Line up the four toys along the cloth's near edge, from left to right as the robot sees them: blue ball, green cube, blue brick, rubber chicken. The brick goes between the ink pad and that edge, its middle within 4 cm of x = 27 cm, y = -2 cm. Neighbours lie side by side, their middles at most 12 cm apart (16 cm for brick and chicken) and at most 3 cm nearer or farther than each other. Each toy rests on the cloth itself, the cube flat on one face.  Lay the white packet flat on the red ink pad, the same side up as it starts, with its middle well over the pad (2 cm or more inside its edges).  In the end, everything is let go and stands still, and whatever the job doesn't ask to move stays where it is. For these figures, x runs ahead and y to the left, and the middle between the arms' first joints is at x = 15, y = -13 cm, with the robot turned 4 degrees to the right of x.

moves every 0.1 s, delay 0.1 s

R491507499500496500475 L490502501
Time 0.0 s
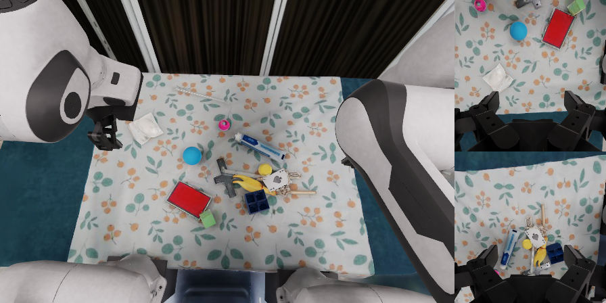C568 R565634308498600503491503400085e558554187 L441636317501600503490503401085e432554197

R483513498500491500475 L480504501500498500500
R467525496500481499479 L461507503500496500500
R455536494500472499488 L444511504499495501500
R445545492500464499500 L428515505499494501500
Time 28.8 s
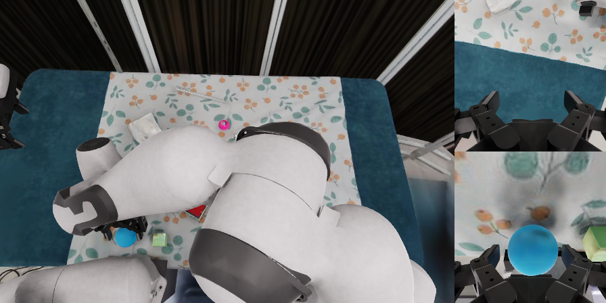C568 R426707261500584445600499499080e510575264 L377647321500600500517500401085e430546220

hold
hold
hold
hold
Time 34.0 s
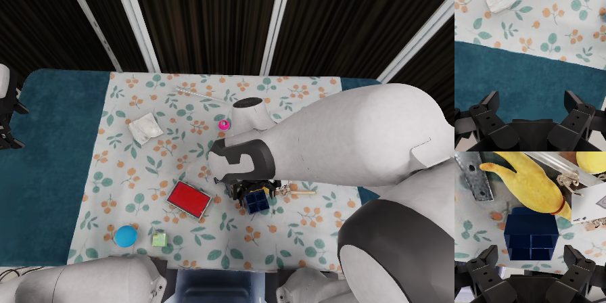C568 R525702288515584448596500528085e547553256 L377647321500600500517500401085e430546220

R500511499
R499506500
R499503501
R499502502
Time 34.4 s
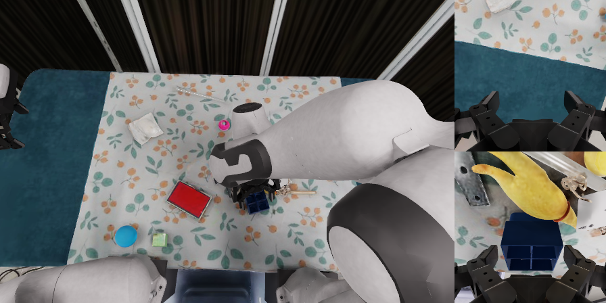C568 R525705287515584448596500528085e546554259 L377647321500600500517500401085e430546220

R499501501500500500460
R499501501500500500460
R499501501500500500460
R499501501500500500460
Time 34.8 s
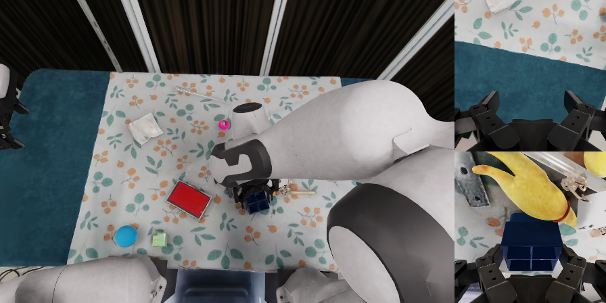C568 R525705287515584448596500527067e546554259 L377647321500600500517500401085e430546220

R499501501500500500460
R499501501499500500460
R499501501499500500460
R499501501499500500460
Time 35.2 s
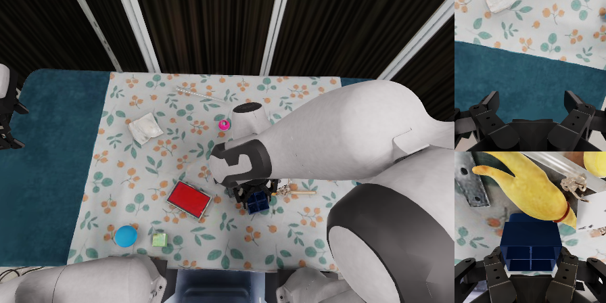C568 R525705287515584448596500527058e546554259 L377647321500600500517500401085e430546220

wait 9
R500491500
R500481500
R495462498500502500490
R490444494500503500490
R471436483501506501490
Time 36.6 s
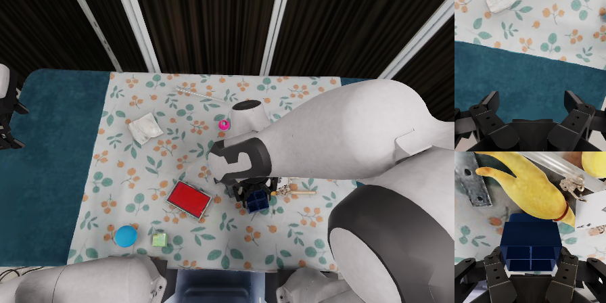C568 R524703288516583447596499527058e546553257 L377647321500600500517500401085e430546220

R453434471501509501490
R437449459501512502490
R428465452500513502490
R427479449500513501490
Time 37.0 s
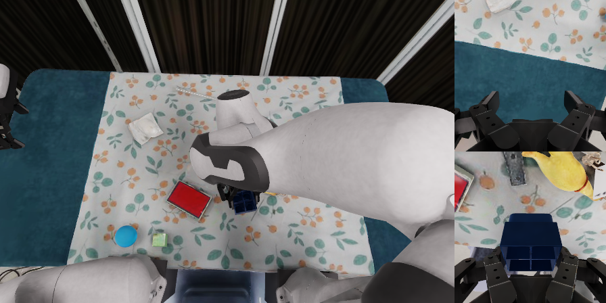C568 R510688283511584447598499519058e547549246 L377647321500600500517500401085e430546220

R429487448499514501490
R434495453499513501490
R436499460499513502490
R444511467499510502490
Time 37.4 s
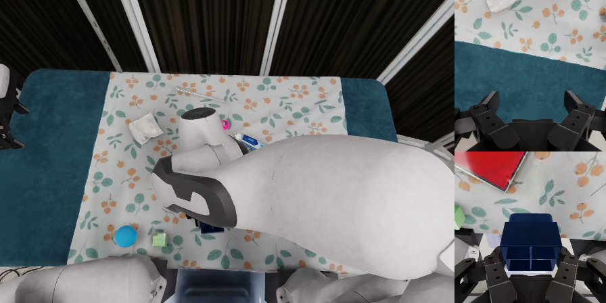C568 R489686269506584446600498508058e544548241 L377647321500600500517500401085e430546220

R450521473499508502490
R462532481498506502490
R472538486498505502490
R482537492498504502490
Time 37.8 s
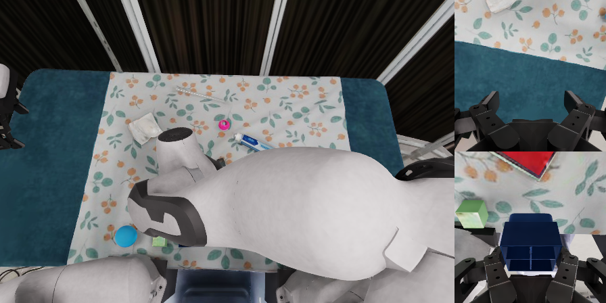C568 R476692261503585447600498503058e538551245 L377647321500600500517500401085e430546220

R488534495498503501490
R491526497498503502490
R492519498499502502490
R493511499
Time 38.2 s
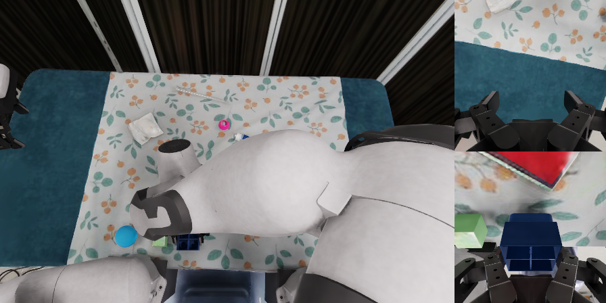C568 R474703259502584446600498501058e532555253 L377647321500600500517500401085e430546220

R494506500
R495501500
R495499500
R496499500
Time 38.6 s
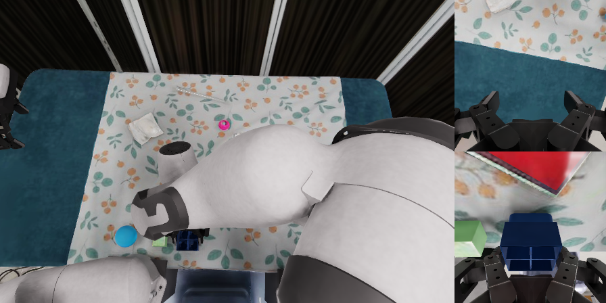C568 R473705259502584446600498500058e531557256 L377647321500600500517500401085e430546220

R496499500
R496499500500500502527
R497499499500500502527
R498499499499500502527
R500499499499500501519
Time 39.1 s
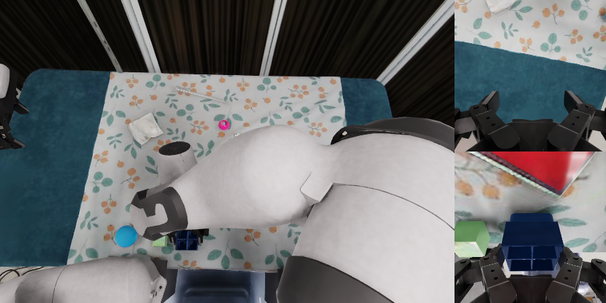C568 R472706259501584446600499500070e531557256 L377647321500600500517500401085e430546220

R501498500499500501510
R502499500
R502499500
R502499500
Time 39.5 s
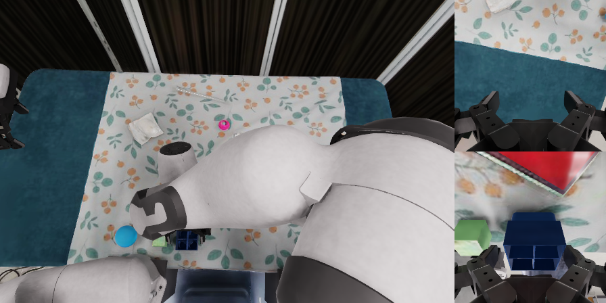C568 R471706259500584445600500500085e530557256 L377647321500600500517500401085e430546220

R502499500
R502499501
R502499500
R502499500
R502499500
R502499500
R502499499
R502499499
R501499499
R501498499
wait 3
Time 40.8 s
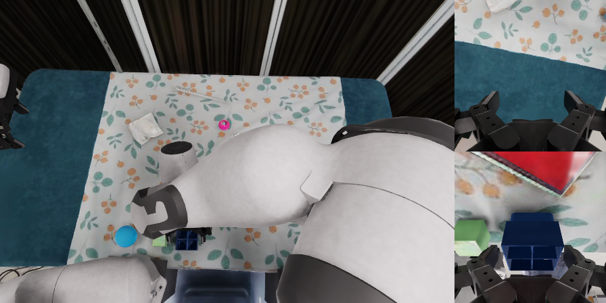C568 R472706259500584445600500499085e531557256 L377647321500600500517500401085e430546220

hold
R500489503 L509503502500500500471
R500478505 L519506504501501500471
R504463514501500499500 L537511508501503500474
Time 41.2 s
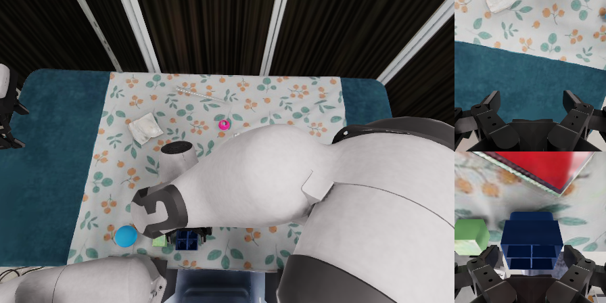C568 R472705259500583445600500500085e531556255 L377647321500600500517500401077e430546220

R507451522502501499500 L553516510502504500484
R520449539505505496500 L570521513504505501494
R533452552509509493500 L580524513506506501500
R546464563511513490500 L586525511507507501500
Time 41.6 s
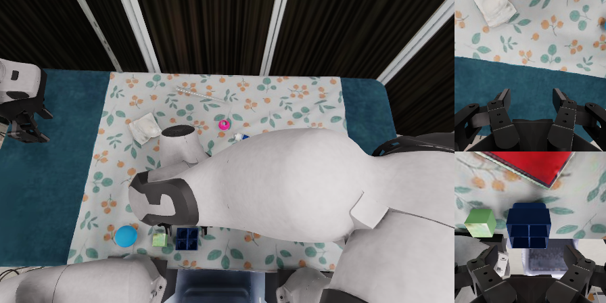C568 R474692265498583445600500497085e537552249 L390652325498600499512499401056e430546221

R553475567512516488500 L588525508507508500500
R557485567513519487460 L587524505507508500500
R558492565514520486460 L586524503507508500500
R557495564514522486464 L585524500508509501500
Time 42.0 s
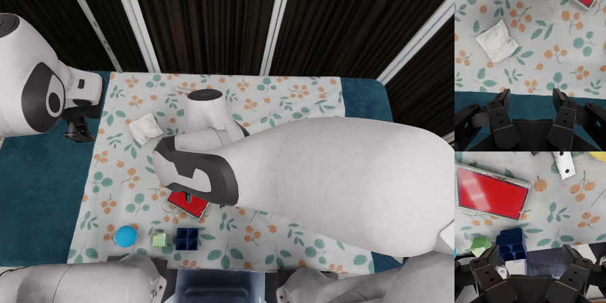C568 R488684286497589455598494482076e545549243 L415659328497600502502502400056e432546220

R555496565516523487474 L584525497508509501500
R554497568517524488483 L584525493507509501500
R553496569517525489493 L583526490507509501500
R553496570517525490500 L582527488506510501500
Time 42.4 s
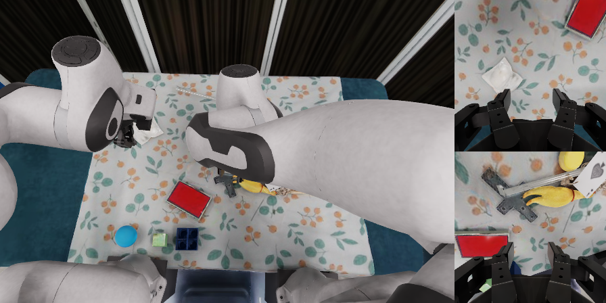C568 R505682305498594466590487459045e549548243 L441666328494600508491507401056e434546221

R552495571517525491500 L582528486506510501500
R551495573517525492500 L581529483505509501500
R550495573516525493500 L581529480505509501500
R548496573515523494500 L579529477504509501500
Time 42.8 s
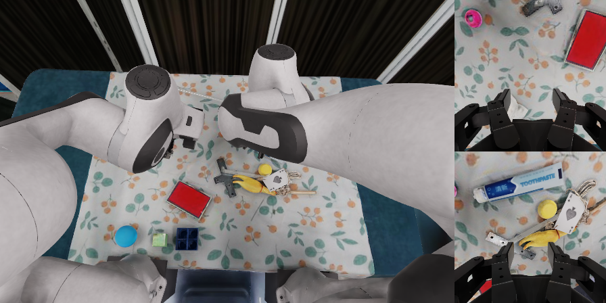C568 R522680324498598481577490436045e553548244 L465672324493599513479512403056e437546224

R547499573513521495500 L578529476504509501500
R541502567511518496500 L577530474504508502500
R537504562509515496500 L578530474504508501500
R528505553507512496500 L577531474503507501500
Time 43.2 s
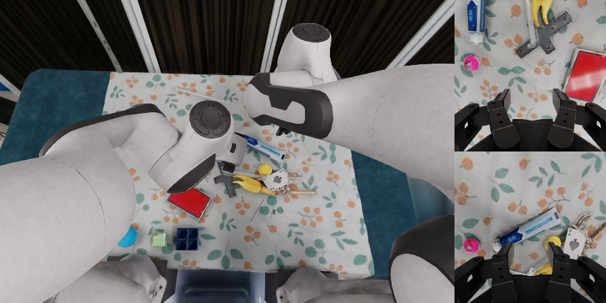C568 R537677342497600494562497422045e555549248 L488679316491598518469515406056e442545230

R522505545506509496500 L576532474502506500500
R512506533504506496500 L568532477501505499500
R506506523503504497500 L561533480500504498500
R501506517503502497500 L548531485498502498500
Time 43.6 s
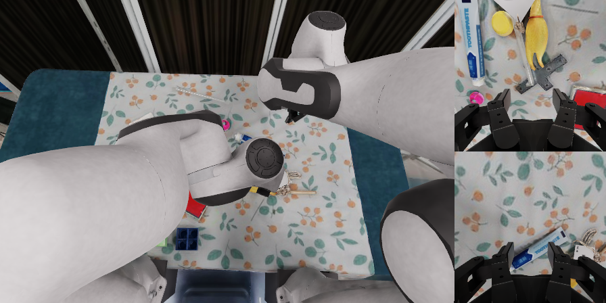C568 R544676351497600497556499417045e556550253 L508686307489596524461518410056e449547241

R500506513503502497500 L538529488498501499500
R500505512503502497500 L525522492
R500505512503502497500 L515515495
R499505510502501497500 L508508498
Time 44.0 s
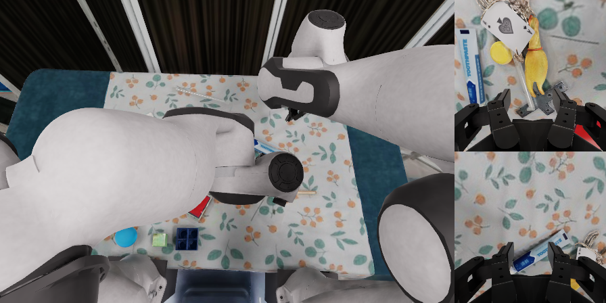C568 R544677353498600498555500416045e556551254 L518693304491597523459518410056e453549252

R498504507 L504504499
R497502504 L502503499
R497501501 L501502499
R499499500 L501502498
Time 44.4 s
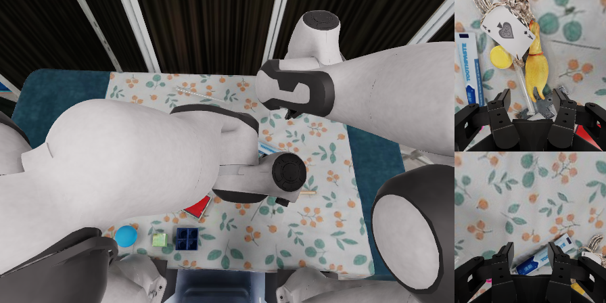C568 R544678355500600500554500416045e556552256 L520694304491597523460517410056e454550255

L500502499
R501498499
R501499498
R501499498
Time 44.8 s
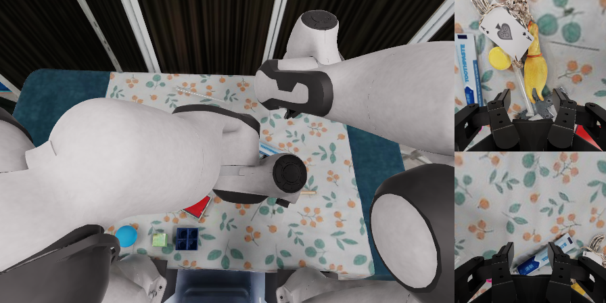C568 R544678356500600500554500416045e555552257 L520695303490597523460517410056e454550256

R501499498
R501499498
R501499498
R501499498
R501499498
R501499498 L501509499
R501499498 L502518499
R501499498 L502528498499501499500
R501499498 L503534498
R501499498 L504534499497500498500
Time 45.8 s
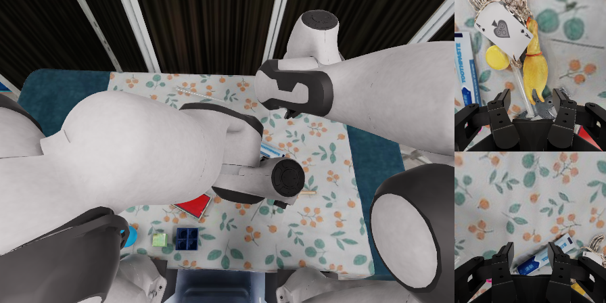C568 R544678356500600500554500416045e555552257 L519699304489596525459518411056e455552259

R500499498 L505532499497500498500
L507525499498500497500
L507519499498500497500
L508511499499500497500
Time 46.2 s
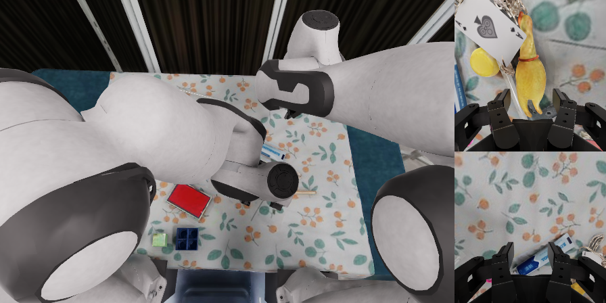C568 R544678355500600500554500416045e556552256 L518707304489596524458517411056e458556268

L507505499
L507501499
L506500498
L505499498499500497460
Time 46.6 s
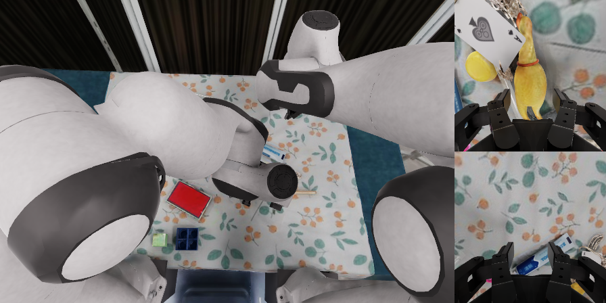C568 R544678355500600500554500416045e556551256 L518710304489597524458517411056e460558270

L505499498499500497460
L504499498499500498460
L502500499499500499460
L501500499499500499464
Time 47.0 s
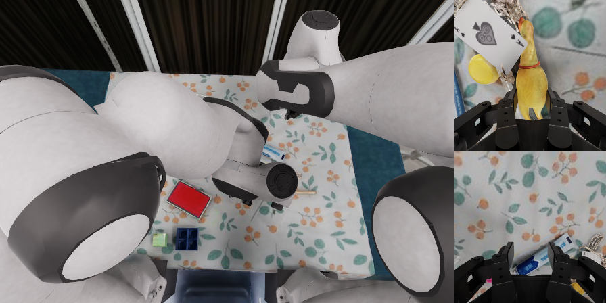C568 R544678355500600500554500416045e556551256 L520709304491597523459517411035e460558270

L500500499499500500465
L499500499500500500465
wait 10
L498499499500499502490
L498498498501499503490
L497497497501499504490
L496496497502499506490
L494495493502499505490
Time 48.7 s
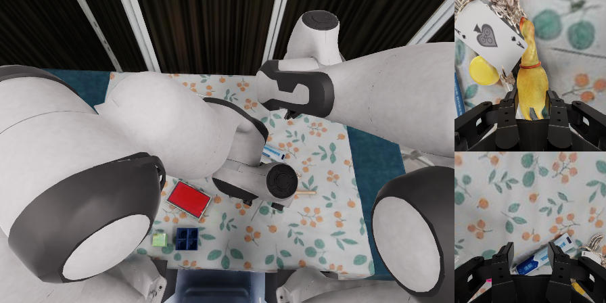C568 R544678355500600500554500416045e556551256 L520709304491597523459517411034e460558270

L493495491502499505490
L491495487501499503490
L488495484501499503490
L485494480
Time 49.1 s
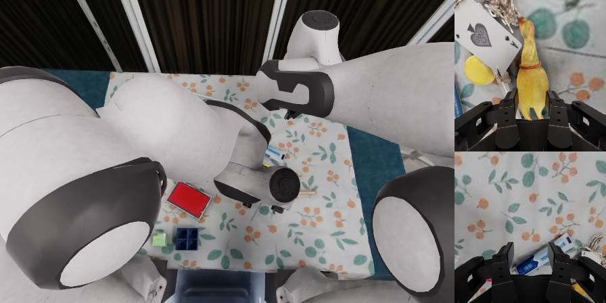C568 R544678355500600500554500416045e556551256 L519709302489596524458517411034e460558269

L483493477
L482482467501496501490
L482471457501493500490
L482464450501488499490
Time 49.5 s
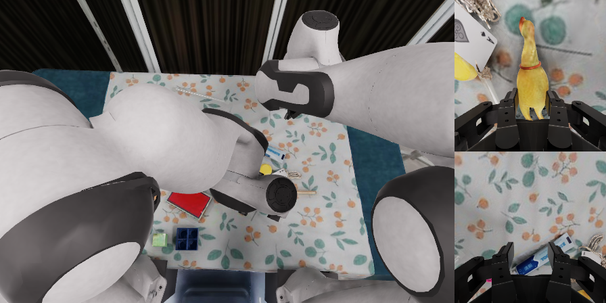C568 R544678355500600500554500416045e556551256 L515709295486597522460515410034e459555264

L481459451503485498490
L475464451504482498490
L471472451505480497490
L469481453505482497490
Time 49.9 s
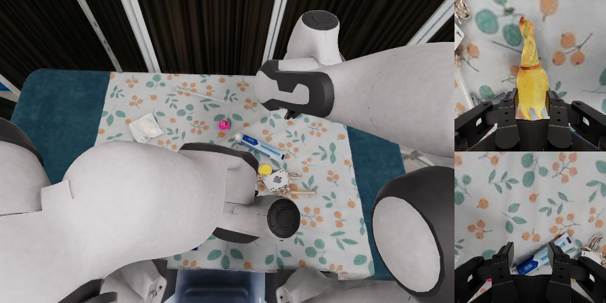C568 R544678355500600500554500416045e556551256 L511702278484597517478513403034e455549248

L469489455505483497490
L475500464504487498490
L480510471504490498490
L488517482503494498490
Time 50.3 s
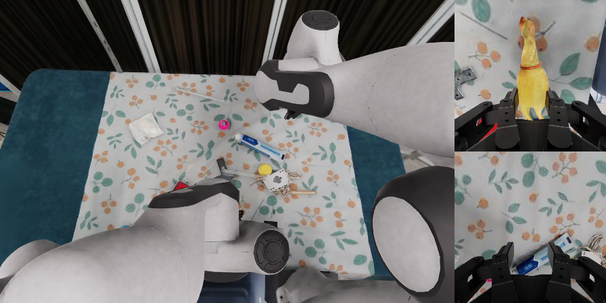C568 R544678355500600500554500416045e556551256 L502701264482597516494515401034e450546233

L494521489502497498490
L499521495
L503521497497498499490
L506517497496498499490
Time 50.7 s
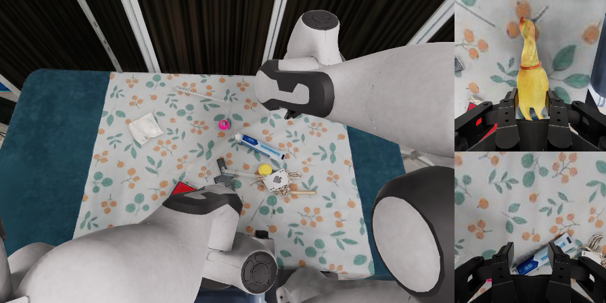C568 R544678355500600500554500416045e556551256 L498705261482596521496520402034e452547236

L510513498496498499490
L510508499497499499490
L509504501
L507502502
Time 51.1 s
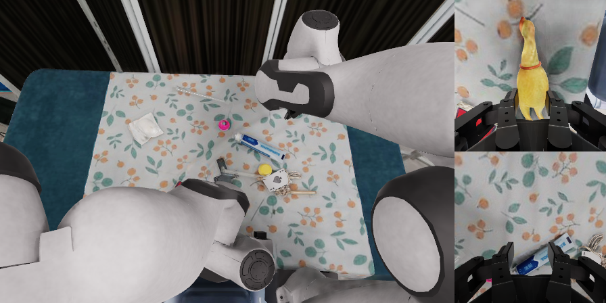C568 R544678355500600500554500416045e556551256 L498709259482597518497518402034e455548244

L507501504
L506501504500499499526
L505501504500499500526
L503501502500499500526
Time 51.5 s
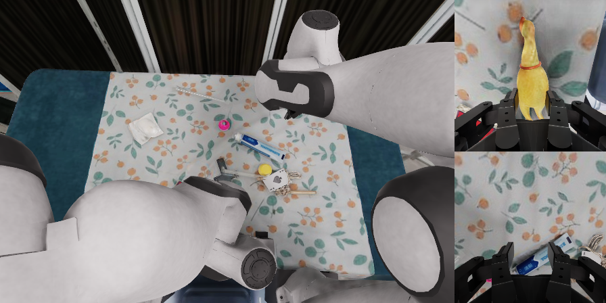C568 R544678355500600500554500416045e556551256 L500709260483597518498518402037e456549246

L501501501500500501519
L499501501500500501509
hold
hold
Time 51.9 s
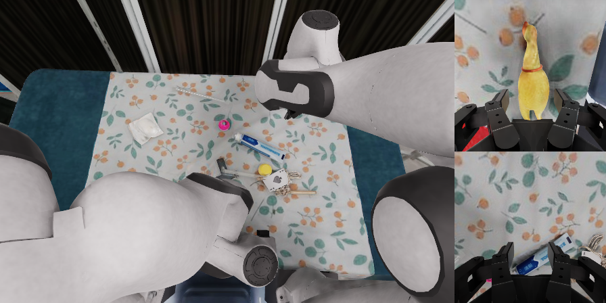C568 R544678355500600500554500416045e556551256 L501709260483597517498517401060e456549247

hold
hold
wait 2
L500492501
L501485501
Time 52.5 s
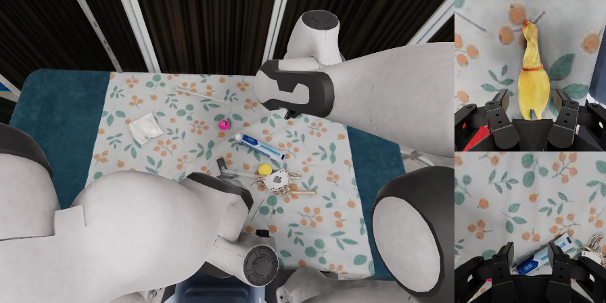C568 R544678355500600500554500416045e556551256 L500710260482597517499517401059e456549247

L501477503
L499470507502503499500
L492462517504503499500
L488456524505503498500
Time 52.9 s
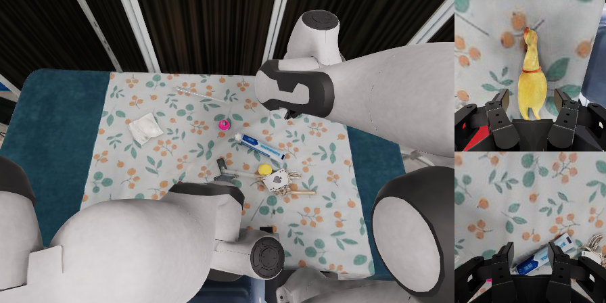C568 R544678355500600500554500416045e556551256 L502706260481598512502512401059e454548239

L479455543503501495500
L473456558500499492500
R490501501 L465467570496496490460
R480502502 L461477574493494489460
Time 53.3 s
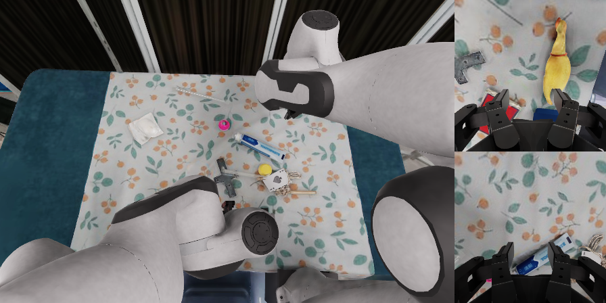C568 R544678355500600500555500416045e555552256 L498695272484598511504512401058e444546226

R461504504 L459488572491493488460
R445506505 L459494572489492487460
R431507507 L459497570488491486463
R424508508 L460499569487490486473
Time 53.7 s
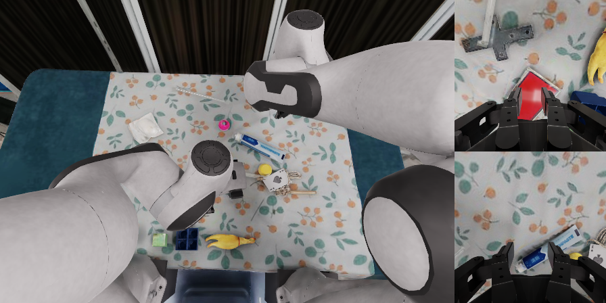C568 R534679356500600500556500417045e553553258 L484690294493600501515502401022e439545229

R423509509501503498500 L456501565485490487483
R424509510501503498500 L452502563484490488493
R425509511501503497500 L447502558484490488500
R426509512501503497500 L444502555484490488500
